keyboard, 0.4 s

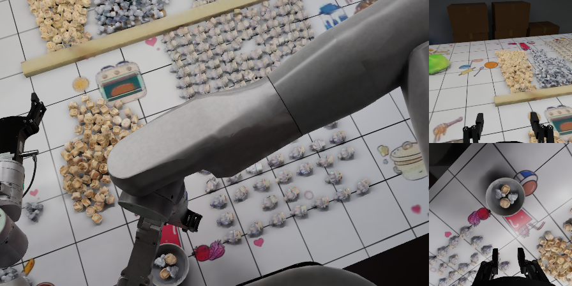R -65 747 149, 0 100 0, -95 0 32, 29. L -353 721 349, -18 27 95, 98 -1 19, 70. Camera 877, 0 93 36, 100 0 0

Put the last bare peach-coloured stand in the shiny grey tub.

esc
